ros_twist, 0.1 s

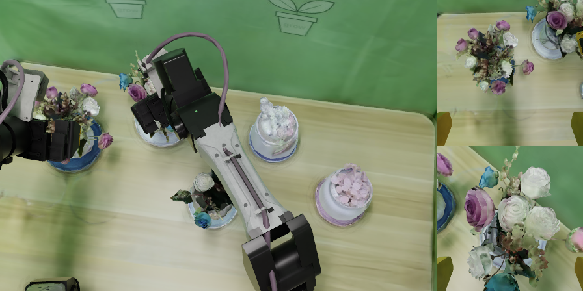R 420 100 187, 44 43 -78, 70 -72 0, 94. L 271 269 317, 50 -2 -87, 0 -100 2, 94. Camera 15 -75 1081, 34 6 -94, 17 -99 0

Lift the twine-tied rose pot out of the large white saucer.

right_twist: {linear: {x: 0.064, y: 0.063, z: -0.109}, angular: {x: 0.00, y: 0.00, z: 0.00}}
right_gripper: {position: 0.094}
left_twist: {linear: {x: 0.000, y: 0.000, z: 0.000}, angular: {x: 0.00, y: 0.00, z: 0.00}}
left_gripper: {position: 0.094}
